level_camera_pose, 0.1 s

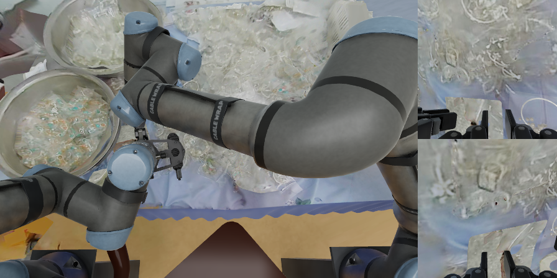R -207 735 353, -19 89 -41, 26 -36 -90, 22. L -170 724 270, -13 89 43, 15 45 -88, 22. Camera 766, 1 92 39, 100 -1 0
R448684338481589459526464410022 L457681318487589543515545412022

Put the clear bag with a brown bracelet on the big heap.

L457682317489591541516542411022
